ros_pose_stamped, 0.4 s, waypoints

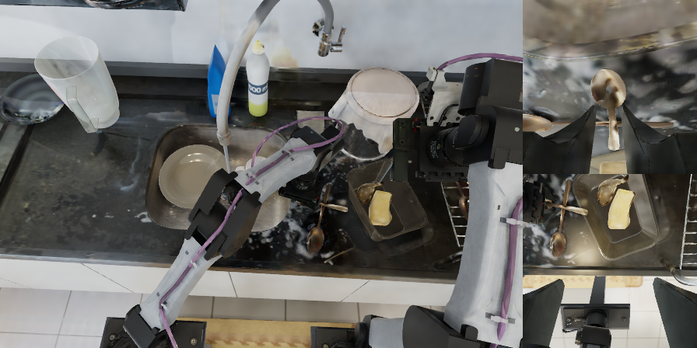R 276 -272 306, 47 0 -88, 2 -100 1, 87. L 344 -122 13, -1 1 -100, 97 -25 -2, 25. Camera -32 0 849, 48 1 -88, 4 -100 1
right_pose: {position: {x: 0.2758, y: -0.2721, z: 0.3060}, orientation: {x: 0.971, y: 0.011, z: 0.240, w: 0.003}}
right_gripper: {position: 0.0870}
left_pose: {position: {x: 0.3439, y: -0.1217, z: 0.0131}, orientation: {x: -0.792, y: -0.610, z: 0.001, w: 0.009}}
left_gripper: {position: 0.0249}

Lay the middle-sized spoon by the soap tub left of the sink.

right_pose: {position: {x: 0.2759, y: -0.2720, z: 0.3061}, orientation: {x: 0.971, y: 0.011, z: 0.240, w: 0.003}}
left_pose: {position: {x: 0.3431, y: -0.1226, z: 0.0011}, orientation: {x: -0.793, y: -0.609, z: 0.002, w: 0.014}}
left_gripper: {position: 0.0000}
